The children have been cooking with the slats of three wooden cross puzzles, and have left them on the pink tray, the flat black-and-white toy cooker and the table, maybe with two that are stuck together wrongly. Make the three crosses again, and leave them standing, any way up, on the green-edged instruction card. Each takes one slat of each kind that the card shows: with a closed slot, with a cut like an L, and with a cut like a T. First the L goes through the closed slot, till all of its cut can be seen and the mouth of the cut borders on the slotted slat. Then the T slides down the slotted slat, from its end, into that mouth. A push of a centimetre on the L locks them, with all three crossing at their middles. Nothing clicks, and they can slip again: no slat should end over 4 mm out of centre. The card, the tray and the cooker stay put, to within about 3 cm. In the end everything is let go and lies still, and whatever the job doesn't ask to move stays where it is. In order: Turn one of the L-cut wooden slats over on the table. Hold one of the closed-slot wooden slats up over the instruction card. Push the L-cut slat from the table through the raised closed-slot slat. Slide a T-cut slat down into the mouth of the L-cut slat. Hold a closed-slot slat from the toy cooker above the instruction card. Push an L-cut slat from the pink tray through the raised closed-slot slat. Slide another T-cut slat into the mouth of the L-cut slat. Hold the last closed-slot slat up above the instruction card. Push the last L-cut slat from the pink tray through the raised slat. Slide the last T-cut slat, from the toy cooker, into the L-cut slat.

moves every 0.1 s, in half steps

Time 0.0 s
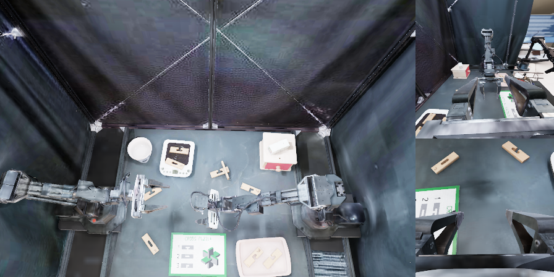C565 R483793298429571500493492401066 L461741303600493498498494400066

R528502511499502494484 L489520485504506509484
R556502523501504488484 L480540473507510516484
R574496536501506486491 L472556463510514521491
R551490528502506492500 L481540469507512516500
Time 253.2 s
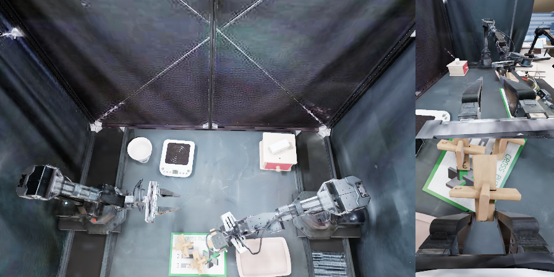C565 R511793273456589489541509409028 L470757302600492498497495400041

R498542475473520535490 L500524484503506507500
R497540479476516533490 L498524483504506509500
R497528487484510523490 L498526483504506509500
R498530491485508521490 L498526483504506509500
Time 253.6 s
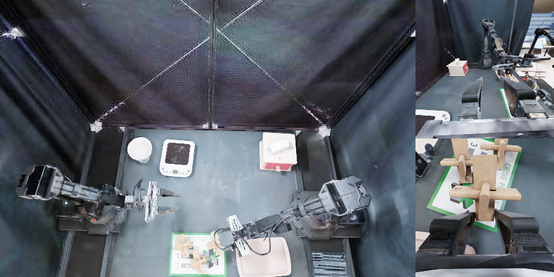C565 R510797269438577483531504405028 L470757302600492498497495400041

R498534491487506520490 L500526482504506509500
R497534493487506522490 L500526482504506509500
R501528496491506512490 L500526482504506509500
R500528498491504512490 L500524482504506507500
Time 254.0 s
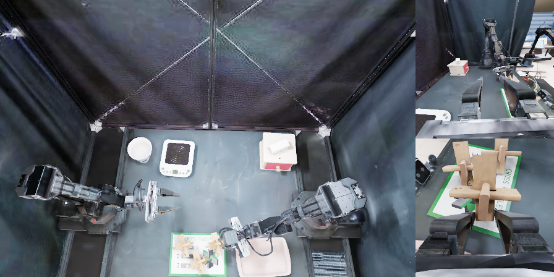C565 R509800268429568480528500404028 L470757303600493498498495400041

R498528500491504514490 L498524481504508507500
R498530500492502517490 L499524479503508507500
R500530500492502517490 L498526481504508509500
R502526500493502513490 L500526482502506509500
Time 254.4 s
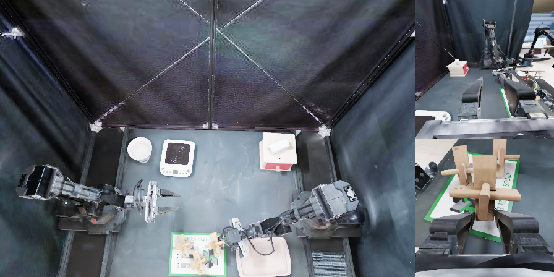C565 R508802267422558478526498403028 L470757302600492498497496400041

R504520501497500505490 L500526482502506509500
R506518499 L500524484502506509500
R508518502 L500524482502508509500
R508516502 L500526482502508509500
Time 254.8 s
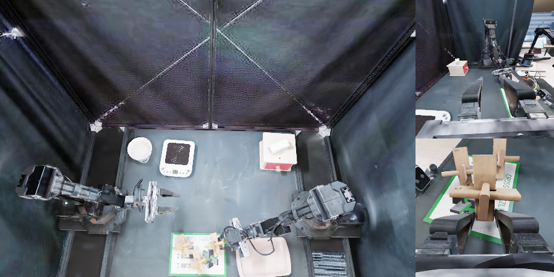C565 R507803267421556477526498403028 L470757302600493497497496400041

R508516502 L500524484503506507500
R508516502 L499524485503504507500
R508516502 L499526485502504509500
R508516502 L500526484504506509500
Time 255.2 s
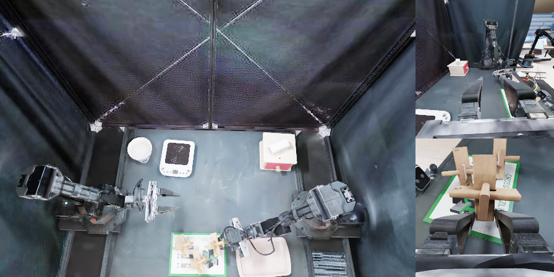C565 R508803267421556477526498404028 L470757302600492498498495400041

R508516502 L500526482504508509500
R505512503 L498526481504508509500
R504510501 L500526484504506509500
R504510501 L500524484503506507500
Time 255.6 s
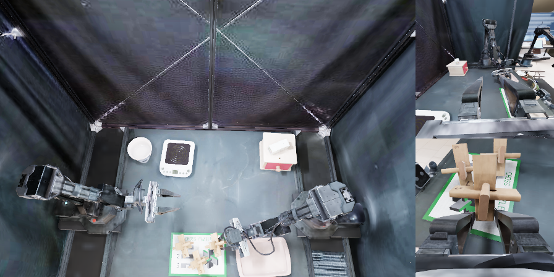C565 R508804267421557477526498404028 L470757302600492497497496400041

R504508501 L499524485503506507500
R503506503 L500524484502506509500
R504506501 L499526485504504509500
R501506502 L499526485502504509500
